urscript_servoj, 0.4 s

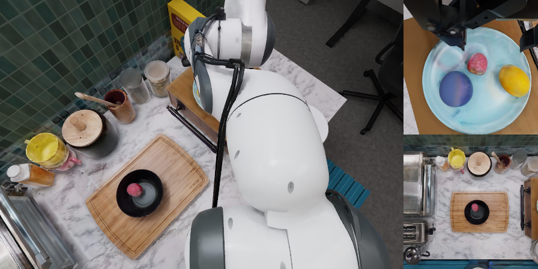R joints -31 19 -15 -96 3 115 -27, 459 -455 246, -1 -2 -100, 32 95 -2, 84. Camera 226 -72 943, 25 -25 -93, -72 -69 0
servoj([-0.5407, 0.3251, -0.2639, -1.6812, 0.0608, 2.0083, -0.4655])
rq_move(2)

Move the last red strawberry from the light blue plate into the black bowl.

servoj([-0.5775, 0.4205, -0.2579, -1.5641, 0.1105, 1.9780, -0.4887])
rq_move(0)
